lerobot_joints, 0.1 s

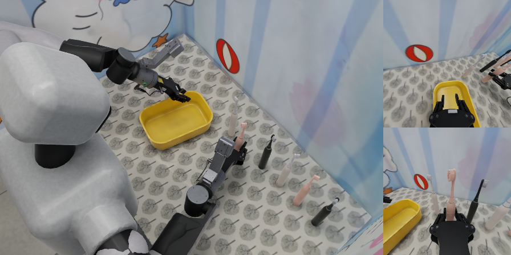R joints -15 9 -20 -109 4 14 -4, 468 -50 118, 92 33 -22, 33 -94 -3, 24. L joints -32 74 56 -122 -94 26 27, 437 201 131, 62 -32 -71, -31 -94 15, 36. Camera 12 -403 1118, 32 42 -85, 80 -60 0
{"right_j1.pos": -14.9, "right_j2.pos": 8.8, "right_j3.pos": -20.2, "right_j4.pos": -108.8, "right_j5.pos": 4.3, "right_j6.pos": 13.8, "right_j7.pos": -3.7, "right_grip.pos": 34, "left_j1.pos": -31.6, "left_j2.pos": 74.2, "left_j3.pos": 56.0, "left_j4.pos": -122.3, "left_j5.pos": -93.6, "left_j6.pos": 25.8, "left_j7.pos": 26.6, "left_grip.pos": 51}

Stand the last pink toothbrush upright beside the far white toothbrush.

{"right_j1.pos": -10.9, "right_j2.pos": 6.8, "right_j3.pos": -20.8, "right_j4.pos": -103.3, "right_j5.pos": 2.5, "right_j6.pos": 12.3, "right_j7.pos": -5.5, "right_grip.pos": 0, "left_j1.pos": -32.5, "left_j2.pos": 73.7, "left_j3.pos": 55.5, "left_j4.pos": -119.2, "left_j5.pos": -96.9, "left_j6.pos": 30.5, "left_j7.pos": 27.2, "left_grip.pos": 52}
